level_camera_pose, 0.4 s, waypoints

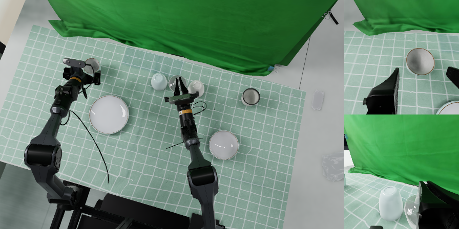R 28 1186 372, -18 0 98, 98 0 18, 8. L -365 1197 419, 11 76 65, 99 0 -17, 99. Camera 1299, 0 98 19, 100 0 0
R507796343482500598598500518008 L409799355511576565599500483099

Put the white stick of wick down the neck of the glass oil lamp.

R507796343482500598598500518000 L411810363511576564599500483100
